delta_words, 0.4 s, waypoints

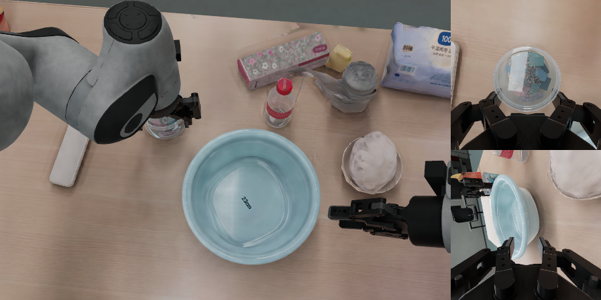R 195 781 140, -81 57 14, 55 82 -16, 40. L -114 827 324, -1 100 -1, 100 1 7, 77. Camera 883, 0 95 31, 100 0 0

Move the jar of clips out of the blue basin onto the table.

R open 1 L right 3 down 7 away 2 tipright 1 open 8
